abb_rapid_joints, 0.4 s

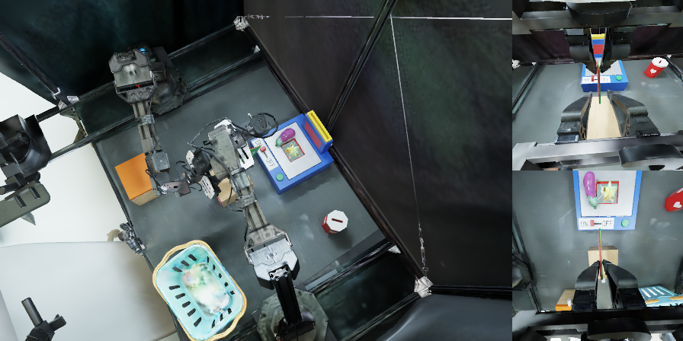R joints -8 29 -36 -15 94 82, 112 29 219, 26 2 -96, 0 -100 -2, 4. L joints -16 27 -5 61 95 -118, 68 29 190, 92 1 -40, 2 -100 0, 29. Camera -33 -301 1193, 15 26 -95, 86 -50 0
T_ROB_R: MoveAbsJ [-7.6,28.9,-36.3,-14.7,93.6,81.9], vmax, fine, tool0;
T_ROB_R: g_MoveTo 3.5;
T_ROB_L: MoveAbsJ [-15.8,27.1,-5.2,61.0,95.2,-118.0], vmax, fine, tool0;
T_ROB_L: g_MoveTo 29.4;

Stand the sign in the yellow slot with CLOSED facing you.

T_ROB_R: MoveAbsJ [-8.2,27.7,-34.9,-15.3,92.1,78.9], vmax, fine, tool0;
T_ROB_R: g_MoveTo 0.0;
T_ROB_L: MoveAbsJ [-21.9,24.6,-4.5,58.6,100.9,-118.6], vmax, fine, tool0;
T_ROB_L: g_MoveTo 30.4;
